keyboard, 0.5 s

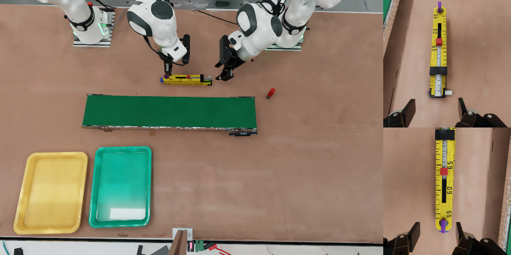R -92 925 597, 0 100 2, 0 2 -100, 56. L 133 949 593, -50 87 0, 0 0 100, 66. Camera 1036, 1 95 32, 100 -1 0

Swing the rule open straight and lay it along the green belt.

R> f10 x1 L> a6 f12 j1
